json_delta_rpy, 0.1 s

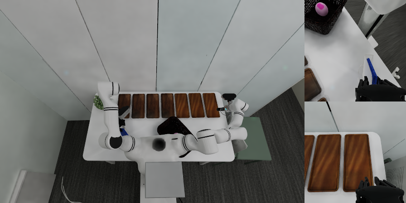R 360 -535 84, 35 1 -94, 0 -100 -1, 17. L 181 262 164, -41 -16 -90, -79 55 27, 20. Camera -186 23 1305, 46 1 -89, -1 -100 -2

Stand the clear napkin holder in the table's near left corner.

{"left": {"position": {"x": -4.0, "y": 15.1, "z": 1.0}, "grip": 0.00}}
